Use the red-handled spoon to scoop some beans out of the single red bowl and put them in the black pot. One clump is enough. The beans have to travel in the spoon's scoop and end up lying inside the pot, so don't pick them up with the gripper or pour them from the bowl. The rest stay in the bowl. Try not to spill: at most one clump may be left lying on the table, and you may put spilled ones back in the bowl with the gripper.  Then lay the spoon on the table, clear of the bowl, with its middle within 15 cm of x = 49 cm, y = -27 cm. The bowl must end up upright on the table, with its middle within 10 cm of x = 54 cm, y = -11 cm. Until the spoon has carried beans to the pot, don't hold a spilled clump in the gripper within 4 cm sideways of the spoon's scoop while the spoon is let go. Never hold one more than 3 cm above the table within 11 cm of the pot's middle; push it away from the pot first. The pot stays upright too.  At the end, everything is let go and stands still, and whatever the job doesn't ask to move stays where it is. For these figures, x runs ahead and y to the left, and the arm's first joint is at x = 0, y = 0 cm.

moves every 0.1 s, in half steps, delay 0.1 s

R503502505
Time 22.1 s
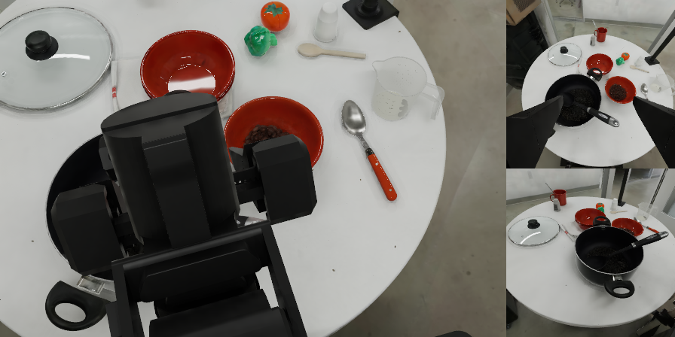C562 R485599306480565573596498527087

R510510520498500497500
R519522542493500492500
R529536564489500490500
R546552580487500489500
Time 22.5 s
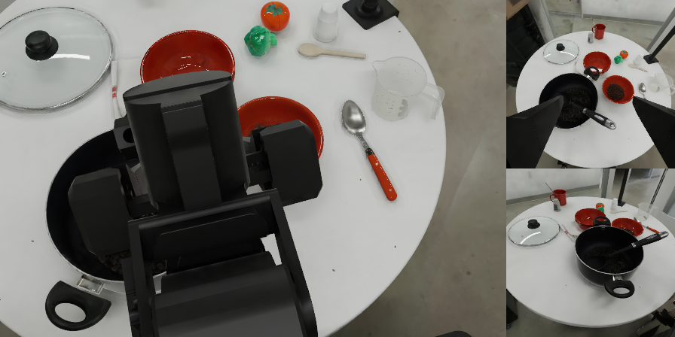C562 R488603312483568571596497527086

R562566591486498488500
R579580597483498487500
R598598597481498488500
R613612591481498493500
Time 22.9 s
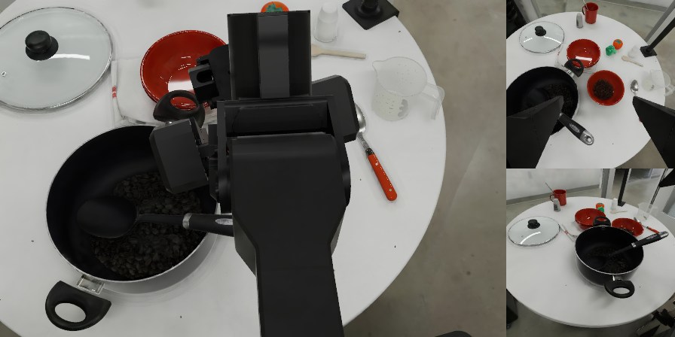C562 R504620333489578561595492529086

R623622580484498496500
R630632564482496497500
R633636546483496499500
R628632530487498501500
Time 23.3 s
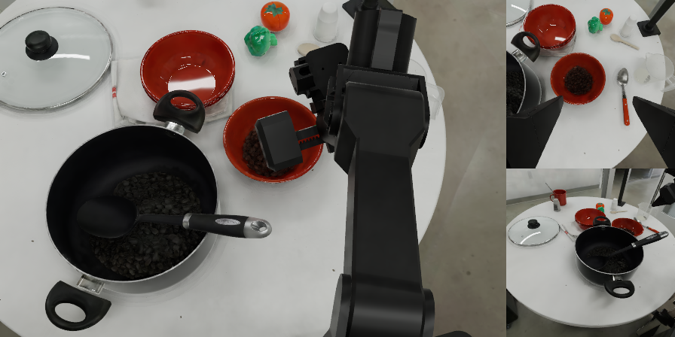C562 R530647346489586550595494532086

R619626515490498503500
R604614502493498504500
R585596493493498504500
R561570493
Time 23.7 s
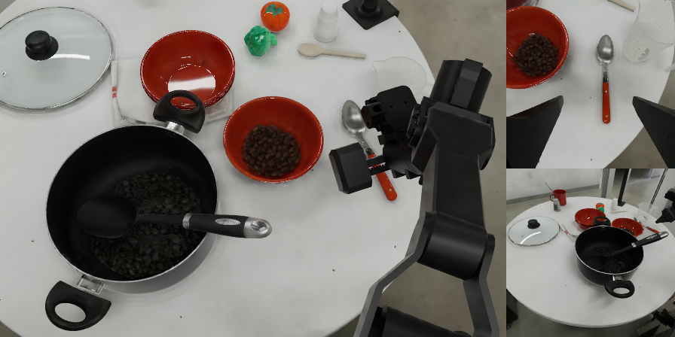C562 R549669346486588545595498532086

R535540495
R513514499
hold
hold
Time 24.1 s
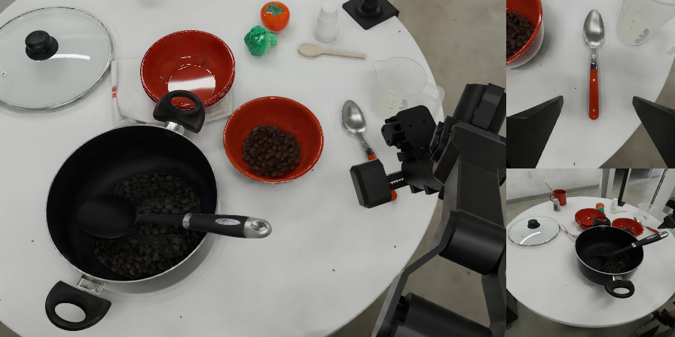C562 R556677345485589544595500532086

hold
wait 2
R496510505498500501460
R495518510498500501460
R491520512500500500464
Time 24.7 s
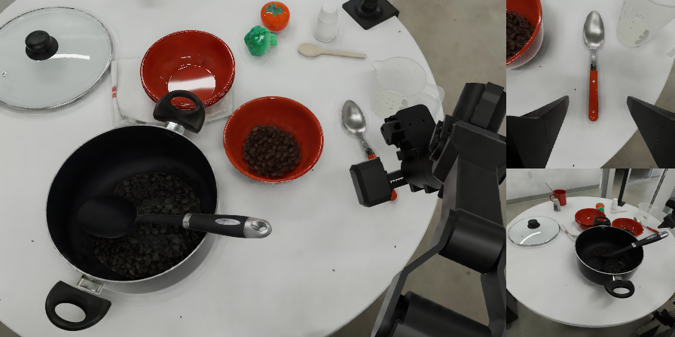C562 R555678346485589544594500533061

R495522510500502500486
R496520509500502500507
R495518508
R495514508
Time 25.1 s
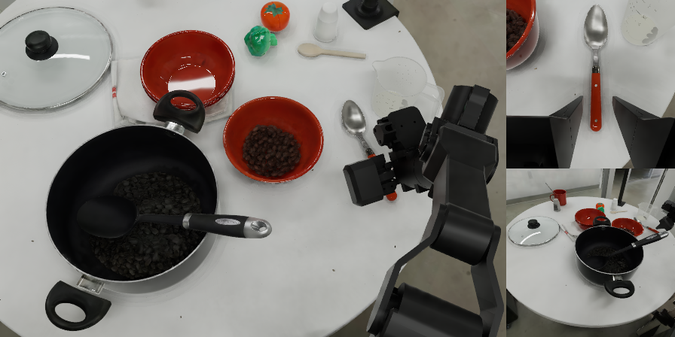C562 R554682348485589544595500533035

R497512507
R497512507
R500508504
R499508503
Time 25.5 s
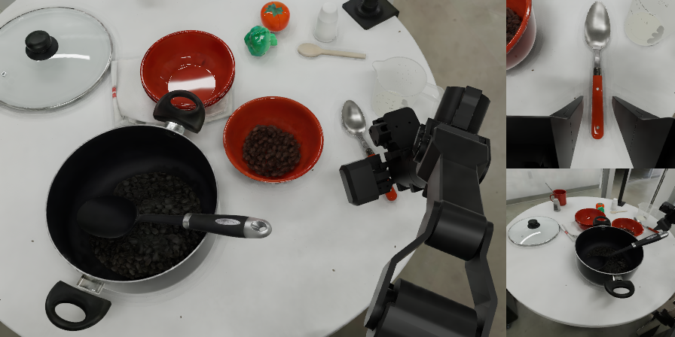C562 R553684350485589544594500533035

R501510502
R499510503
R499510503
R501510502
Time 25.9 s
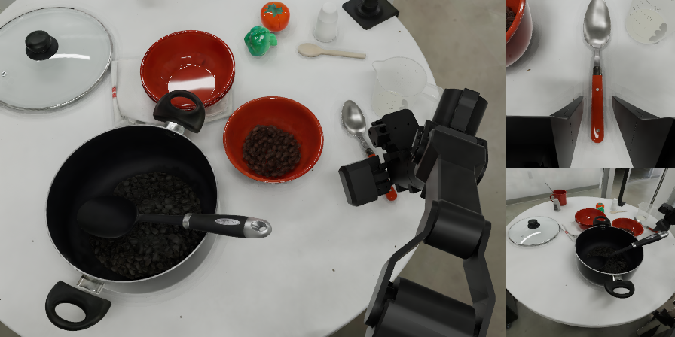C562 R553686350485589544595500533035

R501508502
R499510503
R499512503
R499510503
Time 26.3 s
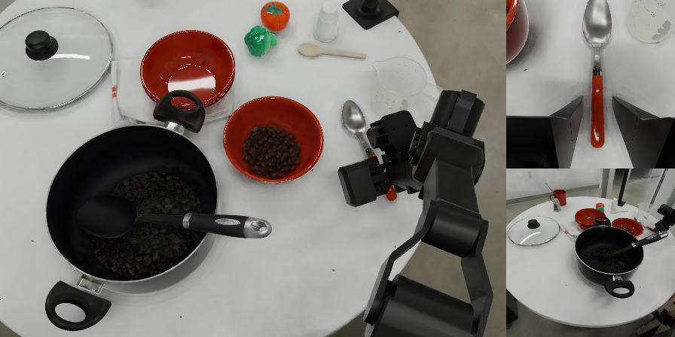C562 R553688350485589544595500533035

R498508501
R500506500
R501508502
R501508502
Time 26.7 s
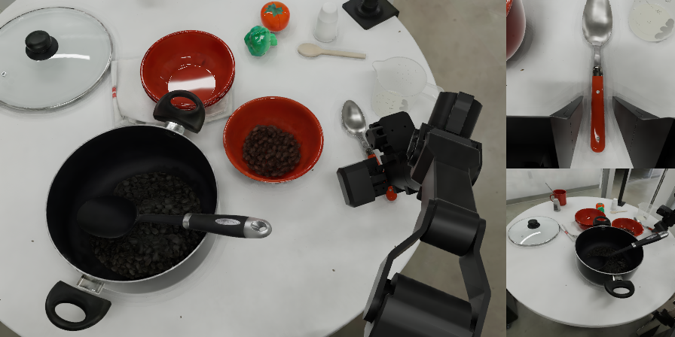C562 R553689351485589544595500533035

R500506500500500500465
R499506498500500500464
R503498498500500500479
R500500500500500500489
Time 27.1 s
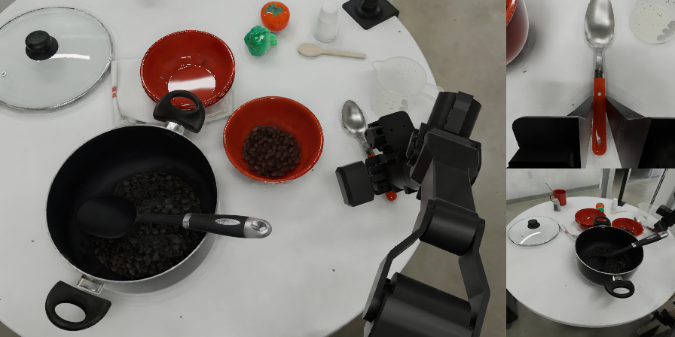C562 R552689351484588544594501533012

R500500500500500500489
R503496501500500500489
hold
hold
hold
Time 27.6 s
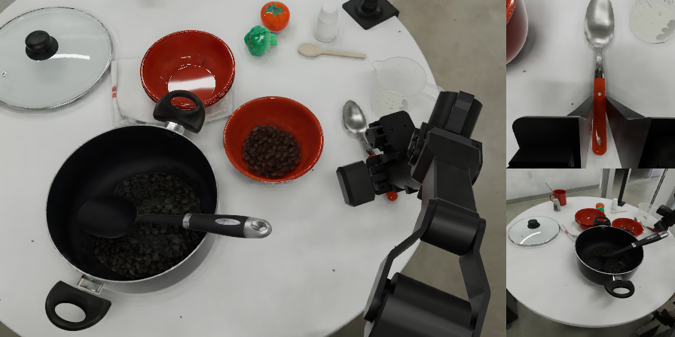C562 R552689351484588544594501533012

R500490500
R500476500
R500468500
R502468499
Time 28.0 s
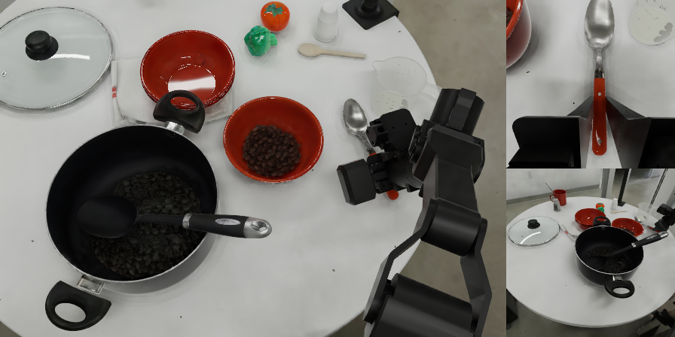C562 R552686351484588544594501533012

R500468500
R500468500
R499474498
R500486500
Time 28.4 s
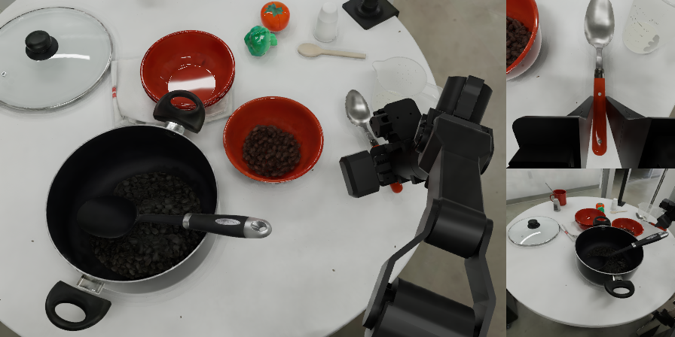C562 R552679351484588544594501533012

R500496500
hold
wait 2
R498498501501498497490
R494494506502490492490
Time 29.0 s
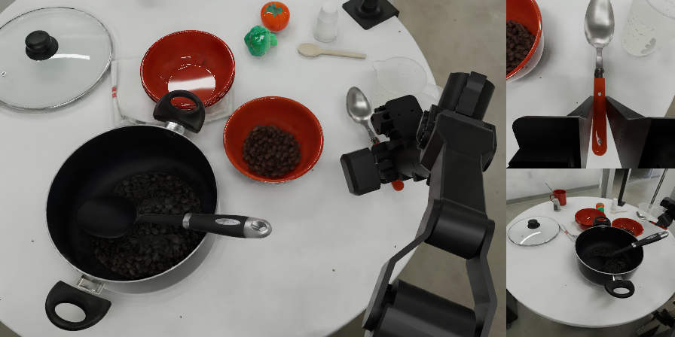C562 R553679351484588544594501533012

R488488512501478483490
R483478518502468476490
R478470522503460470490
R474466523502454464490
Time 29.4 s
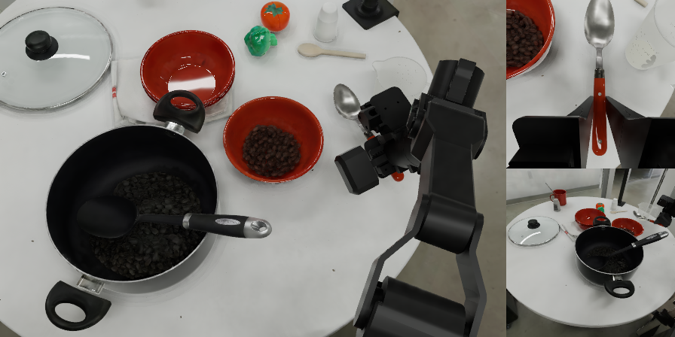C562 R549675354488590543585487551012

R469462526502448461490
R466458525501444460490
R465456523500444458490
R464456522500444458490
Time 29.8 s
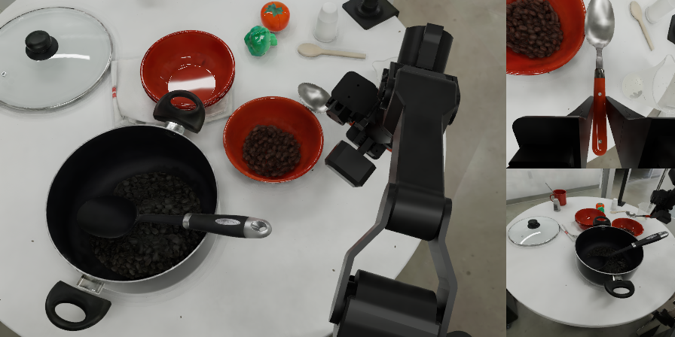C562 R542667360497591541553467578012

R463456520500446461490
R465458516499450463490
R470462511499456468490
R475470508498464473490
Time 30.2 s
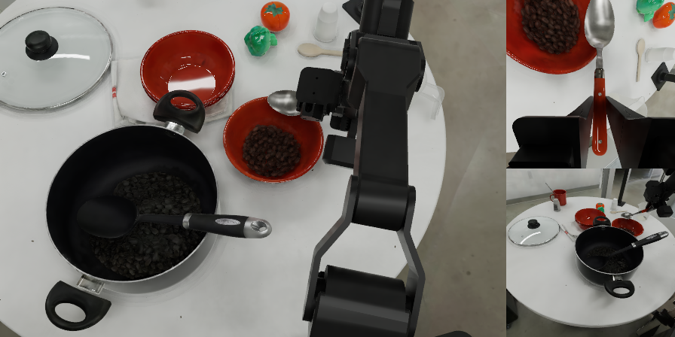C562 R534659363506591541512459590012

R481474507499472479490
R489482504499482487490
R494496501500494496490
hold
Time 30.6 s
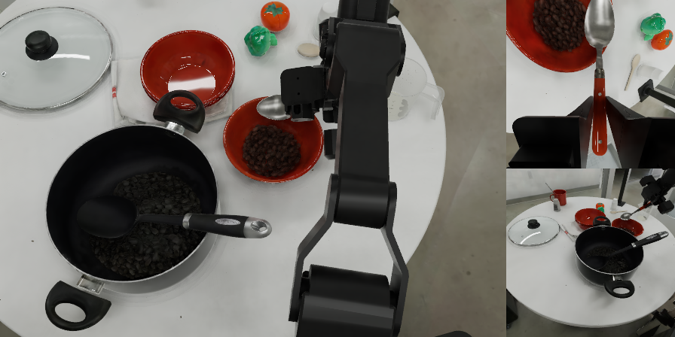C562 R531656364508591541496459591012

hold
hold
R503496501
hold
hold
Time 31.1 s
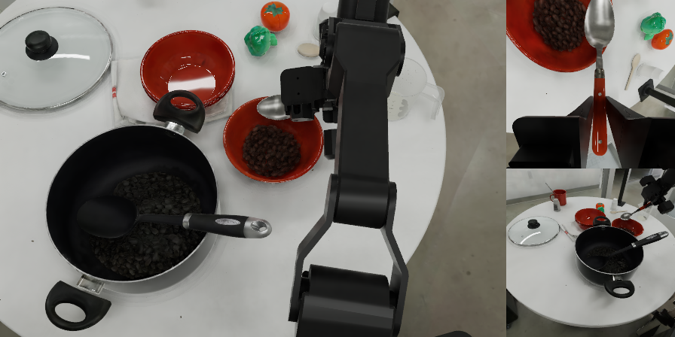C562 R531655365508591542497459591012

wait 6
R499500505505492492490
R493500511510486485490
R493500516513480478490
R488500519516478476490
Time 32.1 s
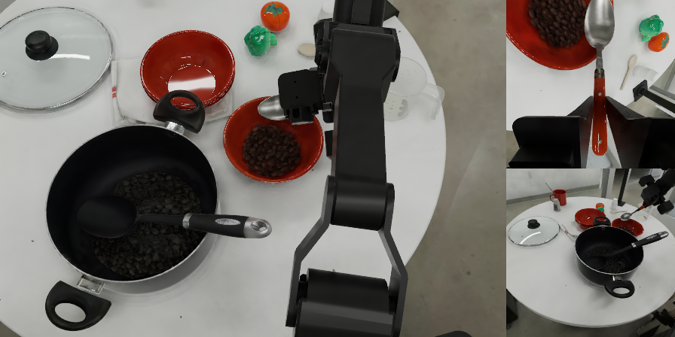C562 R530655366512587547486455588012

R491500520516478476490
R491502520515476475490
R488498519517476474490
R488500519517476474490
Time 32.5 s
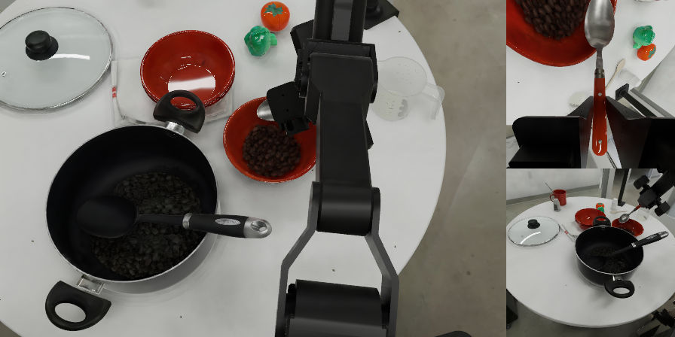C562 R528655370517579559463449578012

R489496521518478475490
R490498518516478476490
R489502516516476476490
R488508514516476476490
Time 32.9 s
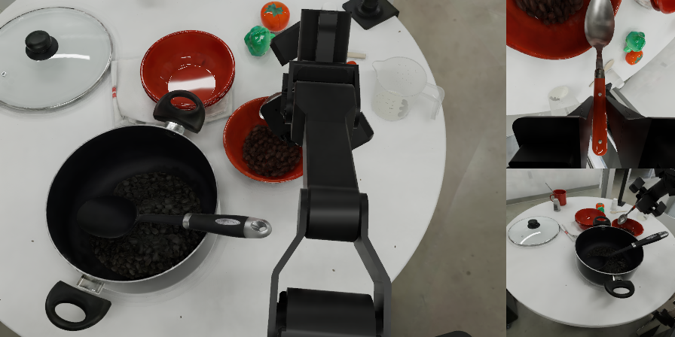C562 R525655373519568571443449564012

R489516509513482483490
R491524501510488489490
R493518497504494495490
R497518495
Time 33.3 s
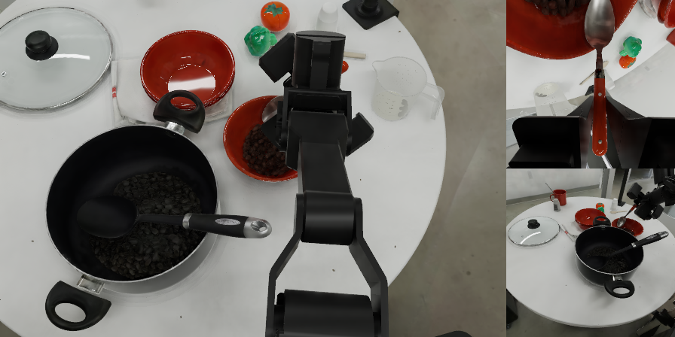C562 R523659374518561577433450555012

R499520491
R501520486499502503490
R501520483498504504490
R504516479495508508490
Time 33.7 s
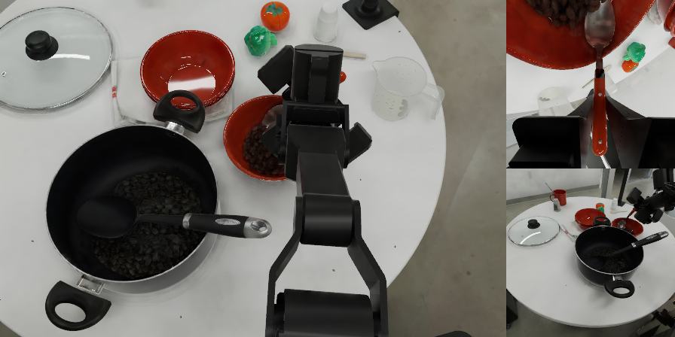C562 R523662372518561577434449555012

R506518475494508513490
R506512482495506510490
R507514481495506510490
R509516476493508511490
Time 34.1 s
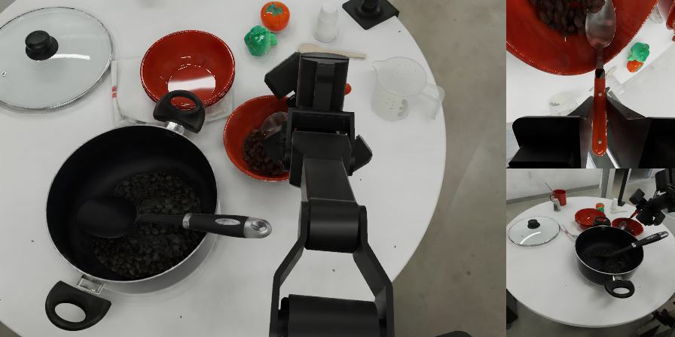C562 R524664368517565574440447560012

R506516480493506511490
R505514478493508511490
R503516475491510512490
R503514477492508510490
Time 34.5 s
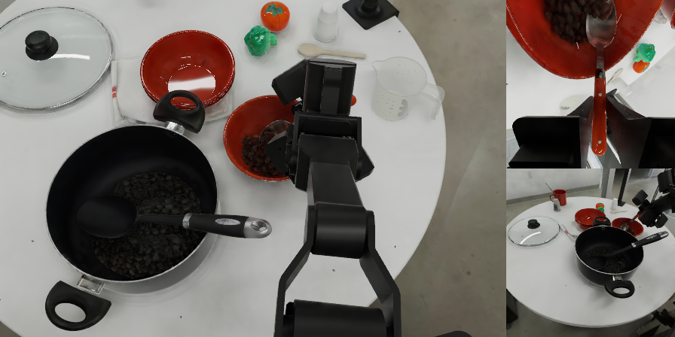C562 R526665365516569571447445565012

R503512477491508508490
R503512475489510509490
R503514477489508509490
R501510478489510509490
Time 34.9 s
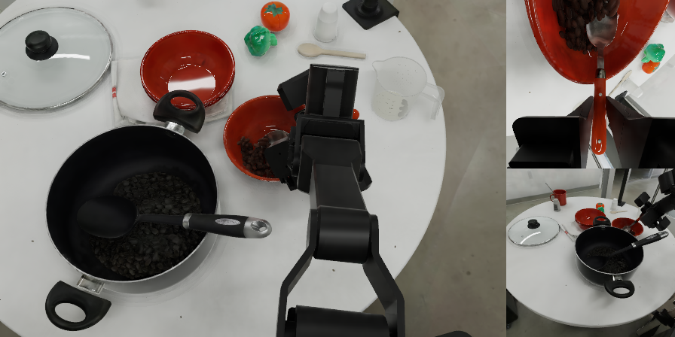C562 R526668360516574565456446572012

R502510473487512510490
R500508481491508505490
R499506482491508505490
R500508477486512508490
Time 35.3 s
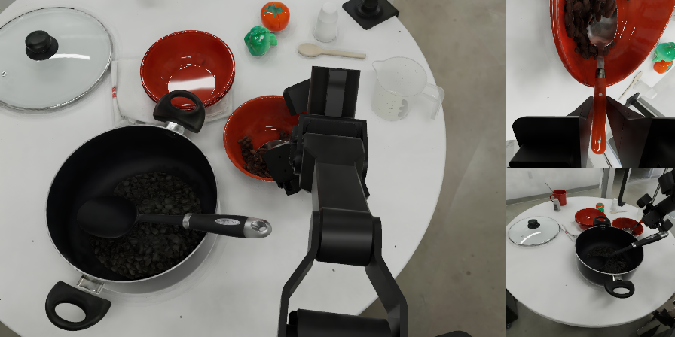C562 R527669356516579559463450578012

R502508473478518511490
R502506473476522510490
R502504476473524509490
R501502478471524510490
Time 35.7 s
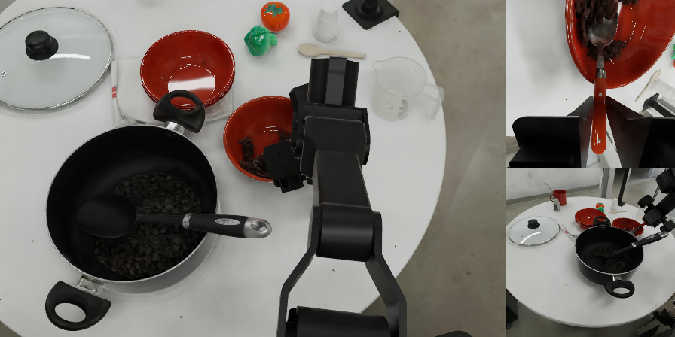C562 R527671351517589542479462590012

R501500483471522510490
R500500481470522509490
R501496483472520512490
R502492485474520516490
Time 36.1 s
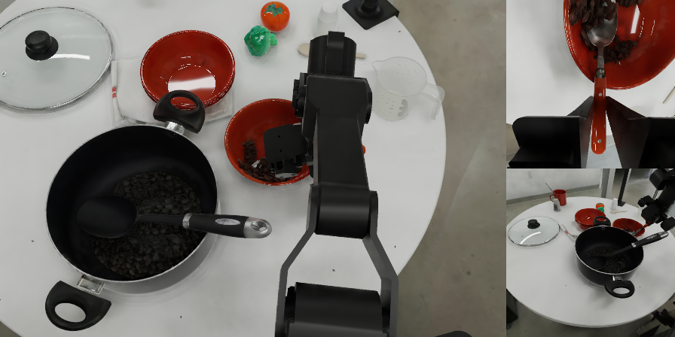C562 R528671347516597520495480598012

R505488485478520522490
R504484488481520526490
R502480487490526522490
R497474488496530516490
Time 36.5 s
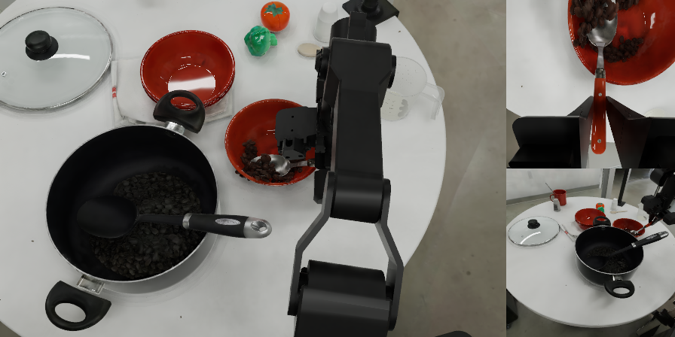C562 R529668344503600506512494599012

R493482492500520512490
R496480493501518509490
R497478490501522509490
R495476491500524507490
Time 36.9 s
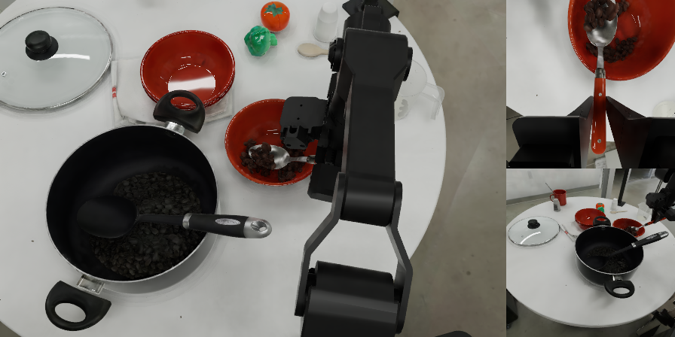C562 R528664343497600506528495596012

R493476492501522506490
R494474494502520503490
R492470495502520503490
R492474495501518502490
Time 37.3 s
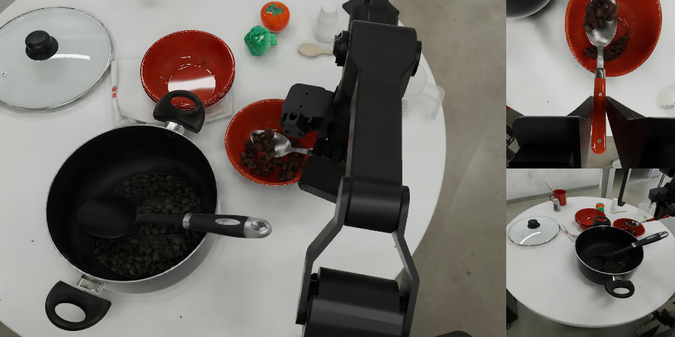C562 R528659342495600508542495590011

R492474495503516501490
R492472495503516501490
R492474495502518499490
R492472495502518499490
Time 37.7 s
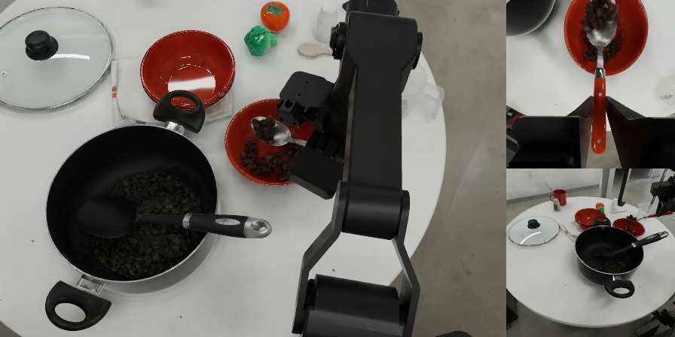C562 R526653341496599510553494585011

R493478497503512501490
R495478496501512502490
R492474495500516500490
R491472496502518499490
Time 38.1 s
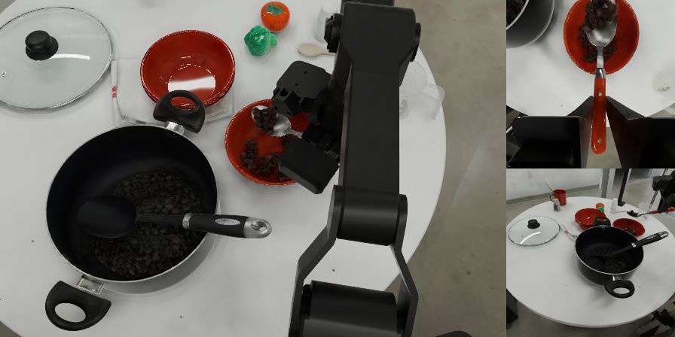C562 R525648340497599510561494579011

R495478499502514499490
R497490499
hold
hold
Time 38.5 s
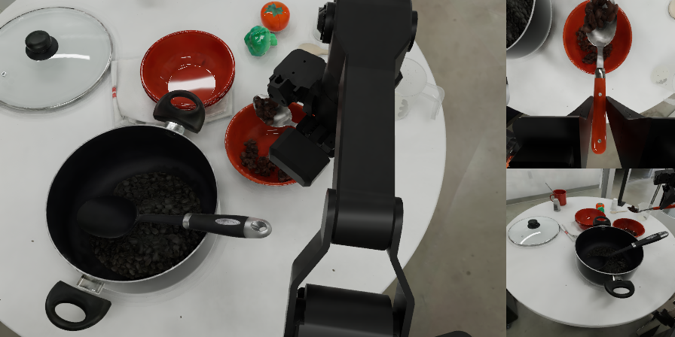C562 R524645340498599511565493575011

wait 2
R476500503500490500490
R415504507500464500490
R344510505500436500490
R309514496499422498490
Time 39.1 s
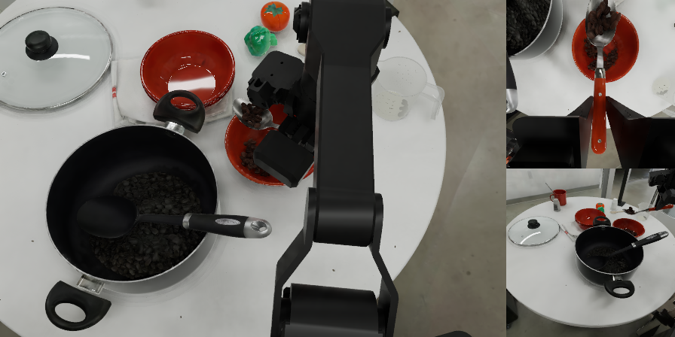C562 R509646341496599511547493588011

R323510485499428498490
R378506483500450500490
R450502491500480500490
R495502499
